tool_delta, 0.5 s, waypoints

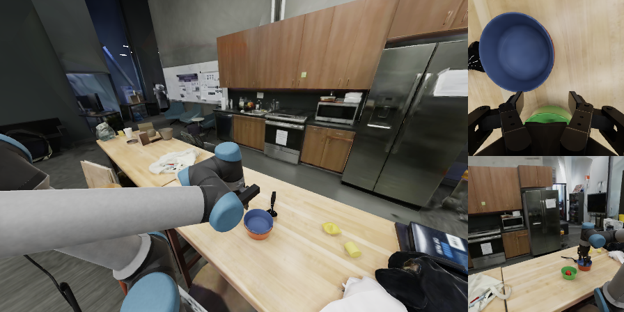R 1 474 453, 10 99 12, -77 15 -62, 58. Camera 576, -2 44 90, 100 5 0

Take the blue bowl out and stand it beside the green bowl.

R552513501511503499501
